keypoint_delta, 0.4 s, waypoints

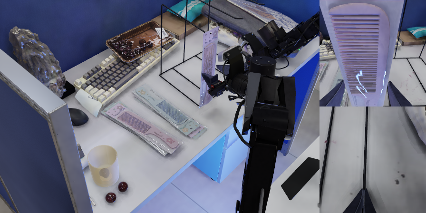R 310 831 1059, -49 78 38, 76 17 63, 4. L 156 678 847, -62 20 76, 77 1 63, 61. Camera 843, 0 70 72, 100 0 0

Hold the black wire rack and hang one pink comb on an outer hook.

R500500500504501501497499495 L431516587484475493506476508
